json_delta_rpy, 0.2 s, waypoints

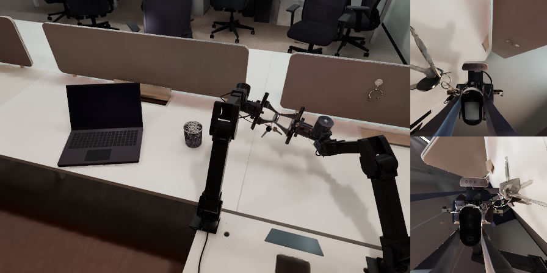R 456 126 182, 20 97 13, -53 21 -82, 35. L 482 138 169, 17 -92 -36, 54 -22 81, 35. Camera -523 171 939, 71 20 -68, 27 -96 0

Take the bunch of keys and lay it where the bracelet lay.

{"right": {"grip": 0.64}, "left": {"position": {"x": 0.4, "y": 0.5, "z": -0.4}, "rotation": {"roll": 0.3, "pitch": 0.0, "yaw": 0.2}, "grip": 0.00}}
